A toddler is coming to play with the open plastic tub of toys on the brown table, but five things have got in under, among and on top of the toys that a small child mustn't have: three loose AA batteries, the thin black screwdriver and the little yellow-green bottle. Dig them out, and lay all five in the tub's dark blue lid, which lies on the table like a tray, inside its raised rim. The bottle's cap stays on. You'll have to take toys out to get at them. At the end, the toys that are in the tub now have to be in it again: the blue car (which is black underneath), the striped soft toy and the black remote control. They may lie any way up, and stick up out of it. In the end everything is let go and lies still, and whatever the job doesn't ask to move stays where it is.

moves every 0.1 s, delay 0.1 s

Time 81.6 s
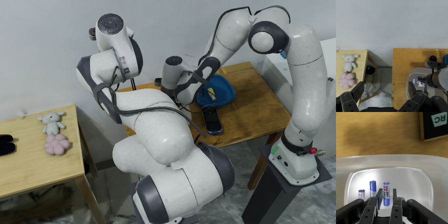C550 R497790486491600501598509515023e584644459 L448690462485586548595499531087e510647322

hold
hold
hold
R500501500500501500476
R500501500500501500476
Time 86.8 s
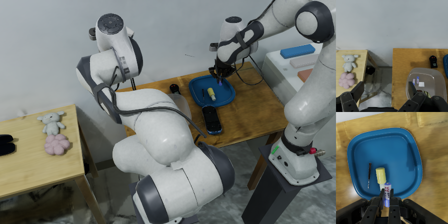C550 R569767522498600501599502513013e619623449 L448690462485586548595499531087e510647322

R515541502501498499490
R509535500501497499490
R507530499501497499490
R507523500502497499490
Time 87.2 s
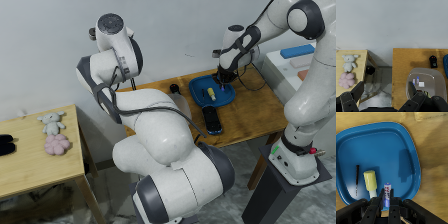C550 R572779522499600500599501513013e616626456 L448690462485586548595499531087e510647322

R507517501502498499490
R506514502
R505511502
R505508502
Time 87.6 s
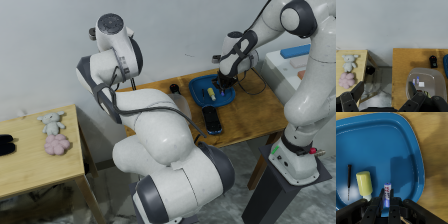C550 R573786521499600500599501514013e614629461 L448690462485586548595499531087e510647322

R504506502
R504505502
R503505503
R503505503
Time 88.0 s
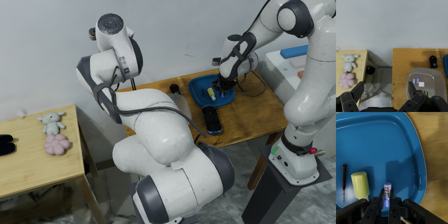C550 R573789521499600500599501514013e613630463 L448690462485586548595499531087e510647322

R503502503
R503500503
R503498502
R503498502
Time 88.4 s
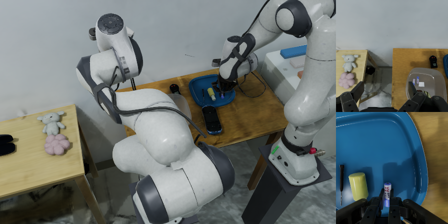C550 R573790521499600500599501514013e612631464 L448690462485586548595499531087e510647322

R503497502
R503497502
R502497501502500499516
R501498500501500499516
R500498499501500500516
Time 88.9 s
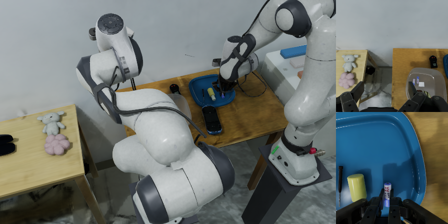C550 R573790522500600501599500515025e612631464 L448690462485586548595499531087e510647322

R500498498500500500509
R501498498
R502498498
R502498498
R502498498
R502498498
R502498498
R502498498
R502498499
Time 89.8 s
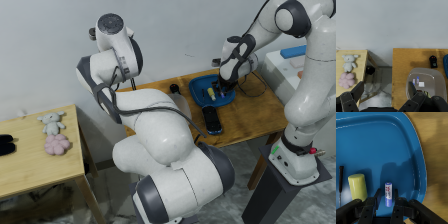C550 R573790522500600502599500515029e612631464 L448690462485586548595499531087e510647322

R501497499
R501497500
R501498500
hold
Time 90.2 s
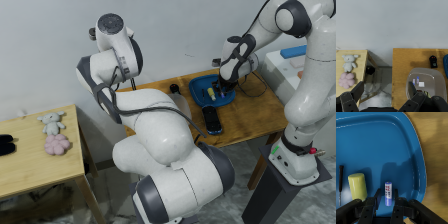C550 R573790522500600502599500515029e612631464 L448690462485586548595499531087e510647322

hold
hold
hold
hold
